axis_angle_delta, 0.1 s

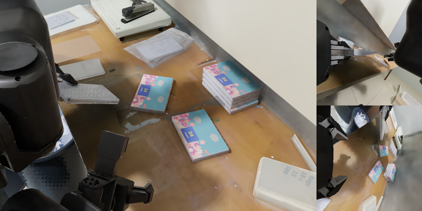R 143 -196 101, 54 52 -66, 68 -73 -2, 107. L 125 197 99, 57 -81 -12, -45 -18 -88, 18. Camera 13 -600 727, 34 65 -68, 89 -46 0

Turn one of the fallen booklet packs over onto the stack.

right position: 4.7 3.7 3.0; rotation: 0.25 -0.27 0.93 16.8
left position: 3.6 -4.8 2.2; rotation: -0.36 0.85 -0.39 16.8; gripper: 0.0
